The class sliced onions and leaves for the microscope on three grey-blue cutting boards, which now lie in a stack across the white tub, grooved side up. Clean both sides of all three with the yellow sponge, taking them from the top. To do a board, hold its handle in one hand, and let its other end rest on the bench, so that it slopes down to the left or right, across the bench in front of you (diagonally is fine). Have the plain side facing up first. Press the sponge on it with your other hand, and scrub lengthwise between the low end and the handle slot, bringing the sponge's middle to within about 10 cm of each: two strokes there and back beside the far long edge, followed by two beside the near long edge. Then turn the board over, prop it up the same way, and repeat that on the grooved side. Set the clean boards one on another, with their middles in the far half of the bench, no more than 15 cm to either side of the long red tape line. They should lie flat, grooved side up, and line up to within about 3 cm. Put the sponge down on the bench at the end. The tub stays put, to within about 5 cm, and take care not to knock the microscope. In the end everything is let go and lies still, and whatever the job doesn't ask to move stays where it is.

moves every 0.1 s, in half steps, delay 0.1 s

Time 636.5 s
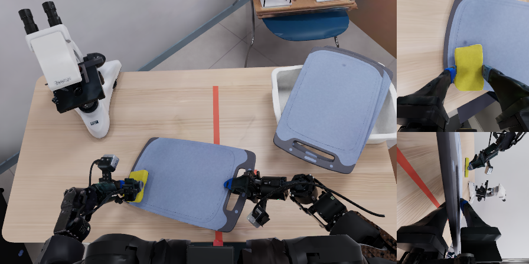C567 R502716303411542516460410515007e575668253 L436734309543582538590459487051e419666239

L474488496
L478490498
L480492498
L484494498
L484494498e502504498
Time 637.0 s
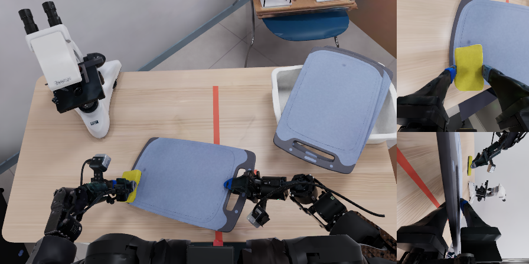C567 R502716303411542516460410515007e575668253 L432732308543582538590459487051e418664238

L484494500e504504498
L482492502
L488496498
L492498500
L494500500
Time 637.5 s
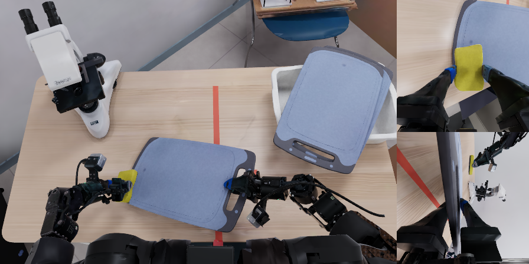C567 R502716303411542516460410515007e575668253 L430730308543582538590459487051e418664238

L496500502
L496498502
L496498500
L496500500
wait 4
R500488500502502506494 L488500498502500502490
R500476500504502514494 L476500494502500506490
R498450500508504528494 L450500485506500514490
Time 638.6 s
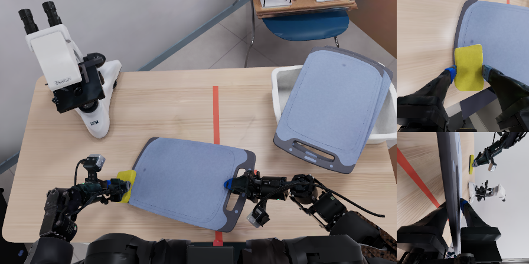C567 R502715303411541517461409515007e575668252 L427730308541583539591461487051e417663237

R496426504510506540494 L436500479510500518490
R492424512512510538494 L426504473508498520490
R490436516512514532492 L426504473508496518490
R490458528510526522492 L426502473508496518490
R488470540510536516491 L426502473508498520490
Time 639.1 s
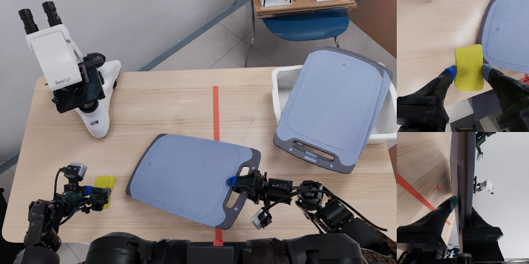C567 R503708304407526526477404514010e576667249 L412730303529584546596475485051e415659234

R487476546510542512491 L426502473510498520490e486470494
R487476544508540512491 L426502473510498520490e484470498
R484476542508540512491 L428506469506500520490
R485476544510540512491 L434506469506498518490
R487474546512542512491 L450504477504498512490
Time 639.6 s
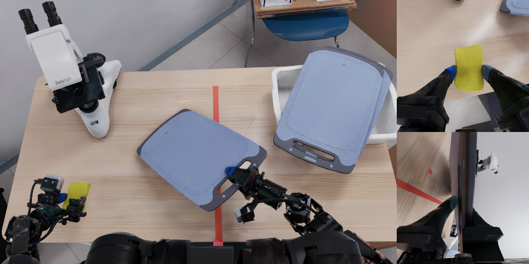C567 R503710314422525557483403519010e572671244 L394729298514582555599494484051e413654232

R489474546512542512491 L466504484502498508490
R491476546510542512491 L484500494e490484508
R491476546510540510491 L496498500e488482510
R493478548510540508491 L500502498
R493478548512542508491 L502504496
